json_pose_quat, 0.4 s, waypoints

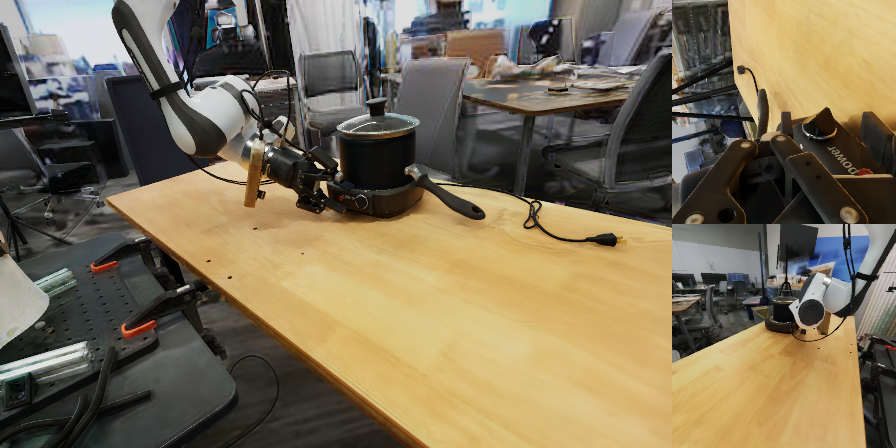R 554 -49 59, 40 -82 -40, -10 40 -91, 55. Camera 148 -569 337, 53 72 -45, 78 -62 -9
{"arm": {"position": [0.554, -0.049, 0.059], "rotation": [0.145, -0.154, 0.823, -0.528], "gripper": 0.055}}

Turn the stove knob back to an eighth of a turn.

{"arm": {"position": [0.572, -0.069, 0.049], "rotation": [0.142, -0.156, 0.822, -0.529], "gripper": 0.049}}
